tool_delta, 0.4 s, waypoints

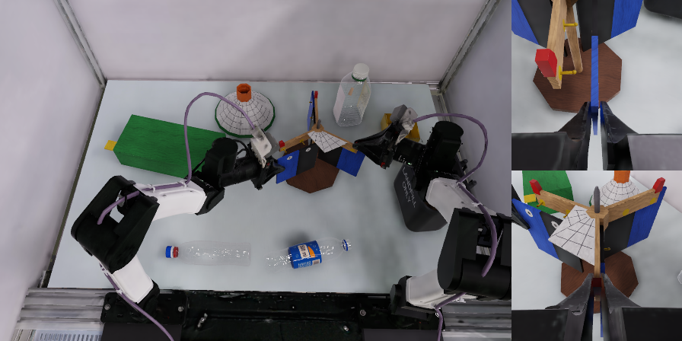R 250 781 541, -85 10 52, 53 0 85, 8. L 57 835 513, 87 22 43, 44 1 -90, 5. Camera 983, -1 86 51, 100 1 0

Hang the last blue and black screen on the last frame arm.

R500500500499499500492 L496498502502498498495
